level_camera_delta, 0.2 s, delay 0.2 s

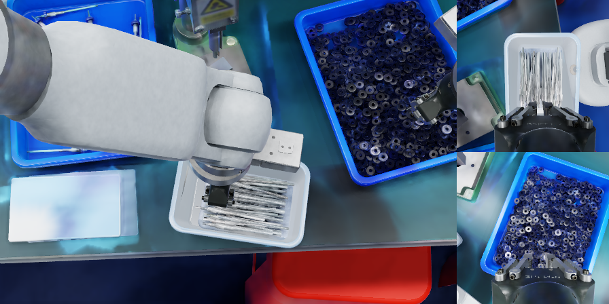R 270 924 360, -14 97 18, 80 0 60, 22. L -7 948 244, 0 100 1, -15 1 -99, 12. Camera 1015, 0 95 30, 100 0 0

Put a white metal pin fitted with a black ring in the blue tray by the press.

R490513502509489511499 L532505462500502500499
